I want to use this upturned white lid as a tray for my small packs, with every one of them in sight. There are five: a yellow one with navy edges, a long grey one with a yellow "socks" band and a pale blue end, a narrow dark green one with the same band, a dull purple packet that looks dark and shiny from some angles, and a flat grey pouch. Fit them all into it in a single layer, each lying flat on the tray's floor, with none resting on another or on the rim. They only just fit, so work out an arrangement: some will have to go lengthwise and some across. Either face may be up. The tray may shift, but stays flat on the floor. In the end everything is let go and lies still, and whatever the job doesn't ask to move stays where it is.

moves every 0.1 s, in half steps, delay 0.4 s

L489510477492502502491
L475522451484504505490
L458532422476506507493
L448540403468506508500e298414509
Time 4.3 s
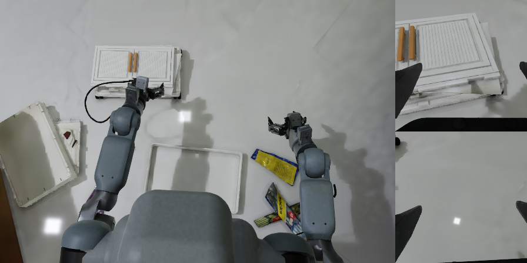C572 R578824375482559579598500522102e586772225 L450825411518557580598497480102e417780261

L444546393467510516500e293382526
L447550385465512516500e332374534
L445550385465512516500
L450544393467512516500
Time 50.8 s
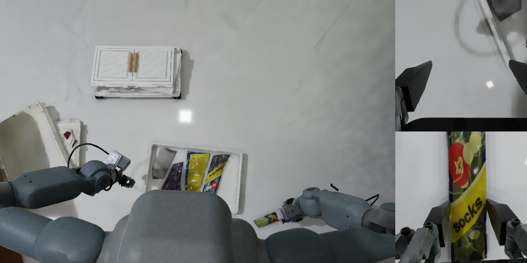C572 R588878281490600497467499594041e626720256 L425843314509598519586502449083e355710271

R484420509500512502490
R475404513502524502490
R453416525502546502490
R431434528502564504490
R418462537504566504490
R416482533502566502490
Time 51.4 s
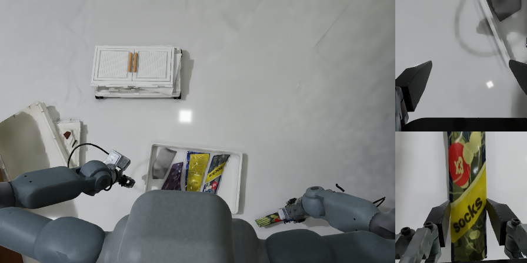C572 R589865281492600497476501597041e628714252 L425843314509598519586502449083e355710271

R410494529500566502490
R410498531500566502490
R412498531502566502490
R412498531502566502490
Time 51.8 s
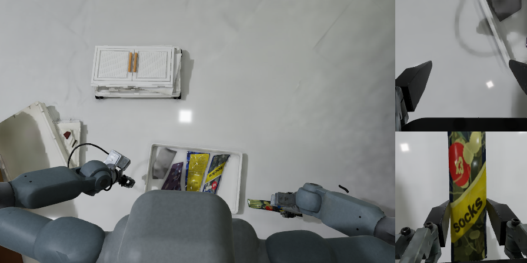C572 R578857286492600502521500598041e629711249 L425843314509598519586502449083e355710271

R416498531502566502490
R414498533502566502490
R414500531502568502490
R412502533502568504490e456570537
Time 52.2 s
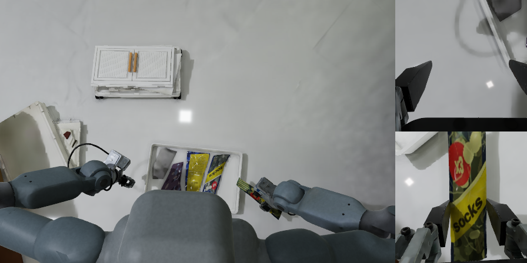C572 R560857293495600506572499570041e625723255 L425843314509598519586502449083e355710271

R416506533500568502490e450572537
R426510538502568500490
R434512534502560500490
R445514523500552500490
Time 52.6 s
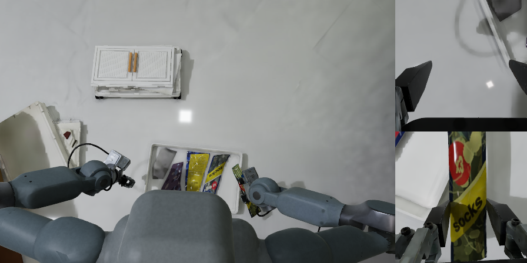C572 R545857298498600509595499532041e618736260 L425843314509598519586502449083e355710271

R461510520500538500490
R473508514500526500490
R491506511502514500490
R498502506
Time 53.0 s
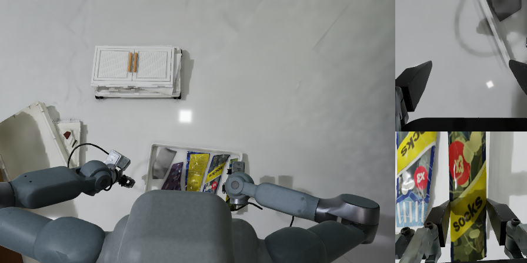C572 R529860304502600509598499481041e607751265 L425843314509598519586502449083e355710271

R502500504
R502500506
R502500504
R502500504
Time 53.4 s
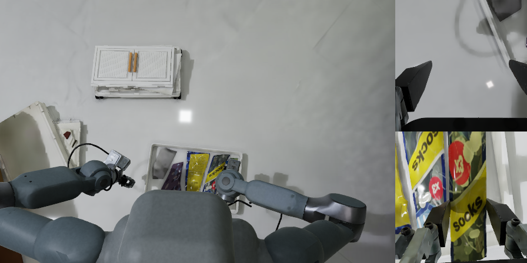C572 R525861306503600509595500470041e602756266 L425843314509598519586502449083e355710271

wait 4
R502512502500498500490
R504522502
R504532498
R498534496
R498536494
R498534496
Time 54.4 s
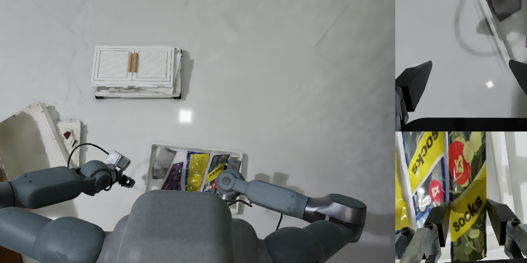C572 R526862307503599510595500470041e602756266 L425843314509598519586502449083e355710271

R498522496
R498518496
R498518496
R498520496
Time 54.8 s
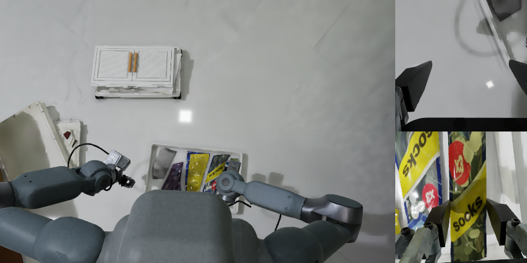C572 R526868307503599510595500470041e601757266 L425843314509598519586502449083e355710271

R498512496
R496510496
R496514498
R496514498
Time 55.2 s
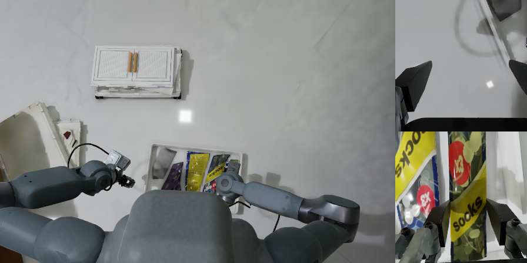C572 R527873307503599510595500470041e599759266 L425843314509598519586502449083e355710271

R498512496
R496508496
R496506496498498500514
R496502498498498500512
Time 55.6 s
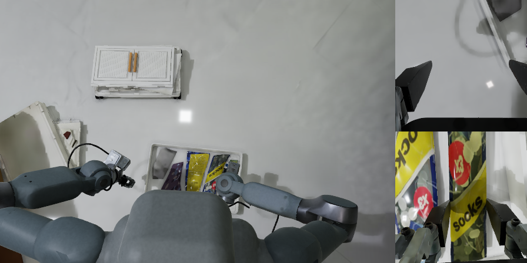C572 R526875307503599510595500470041e598759266 L425843314509598519586502449083e355710271

R496500498500500500509
hold
hold
hold
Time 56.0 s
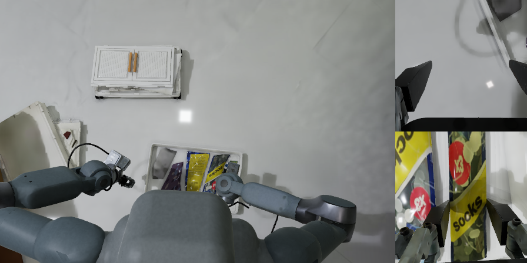C572 R526876306503600509596499471049e598760266 L425843314509598519586502449083e355710271

hold
hold
hold
hold
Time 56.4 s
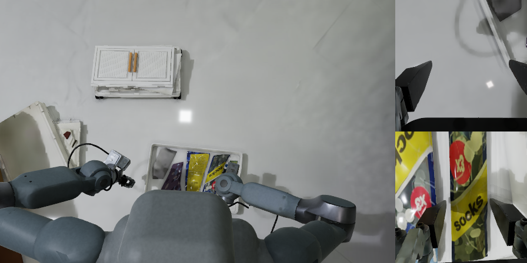C572 R526876306503599509596499471051e598760266 L425843314509598519586502449083e355710271

hold
R500484500
R502468500
R502438504500498502500
R502416506502496502500
R500392508506486502500
R498378504506476502500
R526386505508474502500
R552400503508474502500
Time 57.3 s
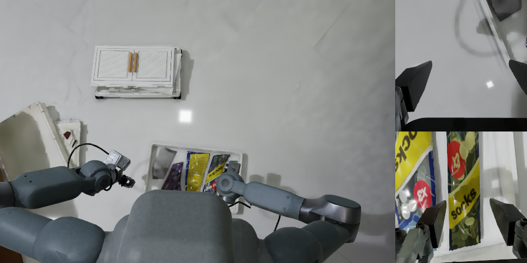C572 R528866306504600509596499472051e602755265 L425843314509598519586502449083e355710271

R590444499508474500500
R604480500508474502500
R608502492506478498500e552416435
R594502493504482498500e537430444
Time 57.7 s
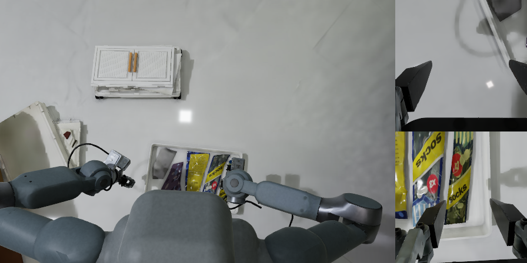C572 R534845306502599513599499489051e613743262 L425843314509598519586502449083e355710271

R562504490502488500500
R550502497502492500500
R528504496
R518504497
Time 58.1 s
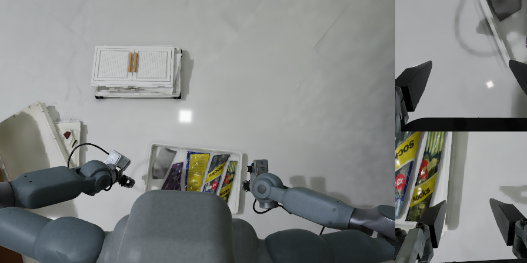C572 R551843306499598519600500505051e623728254 L425843314509598519586502449083e355710271

R504504498
R504502498
R504502500
R504502500
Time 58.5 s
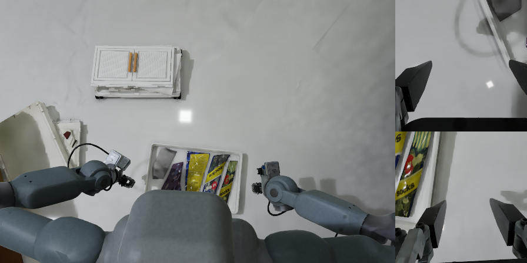C572 R559843305498598520599500510051e627721249 L425843314509598519586502449083e355710271

R504502500
hold
hold
hold
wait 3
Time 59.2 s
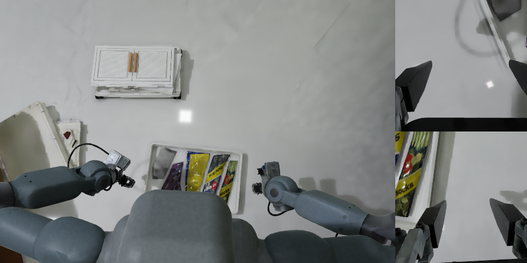C572 R559843305498598520599500510051e627721249 L425843314509598519586502449083e355710271

hold
hold
hold
hold
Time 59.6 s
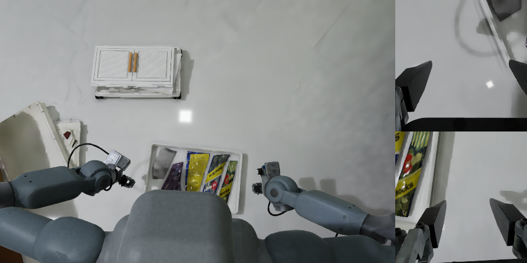C572 R559843305498598520599500510051e627721249 L425843314509598519586502449083e355710271

hold
hold
hold
hold
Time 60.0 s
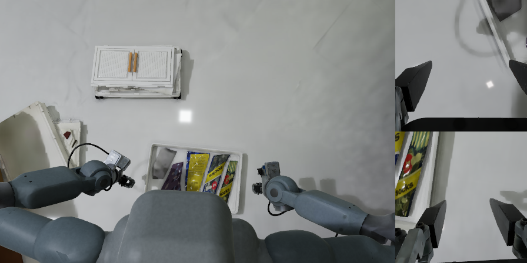C572 R559843305498598520599500510051e627721249 L425843314509598519586502449083e355710271

done
